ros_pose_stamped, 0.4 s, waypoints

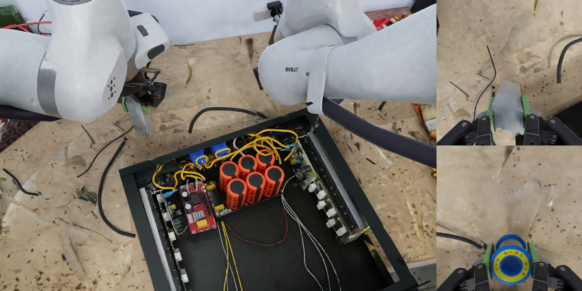R 717 -203 62, 20 2 -98, 17 -99 1, 49. L 677 101 124, 19 -5 -98, -35 -94 -2, 35. Camera 204 30 771, 48 -9 -87, -19 -98 0
right_pose: {position: {x: 0.7167, y: -0.2031, z: 0.0622}, orientation: {x: -0.991, y: -0.083, z: -0.100, w: 0.004}}
right_gripper: {position: 0.0487}
left_pose: {position: {x: 0.6769, y: 0.1008, z: 0.1243}, orientation: {x: 0.979, y: -0.176, z: 0.099, w: 0.008}}
left_gripper: {position: 0.0352}

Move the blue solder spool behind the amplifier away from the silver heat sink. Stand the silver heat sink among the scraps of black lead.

right_pose: {position: {x: 0.7088, y: -0.2018, z: 0.0678}, orientation: {x: -0.991, y: -0.084, z: -0.100, w: 0.009}}
right_gripper: {position: 0.0090}
left_pose: {position: {x: 0.6719, y: 0.1002, z: 0.1315}, orientation: {x: 0.979, y: -0.176, z: 0.101, w: 0.016}}
left_gripper: {position: 0.0000}
